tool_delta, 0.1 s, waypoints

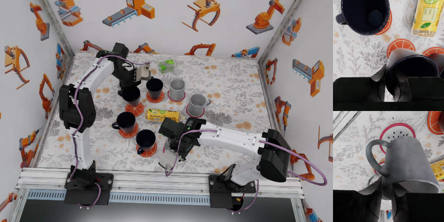R 93 843 304, -11 99 3, -79 -11 61, 12. L -137 829 584, 53 85 6, 5 4 -100, 11. Camera 953, 2 87 49, 100 -3 0

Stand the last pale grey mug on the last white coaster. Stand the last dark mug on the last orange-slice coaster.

R500505495495500499488 L498501501499498500489
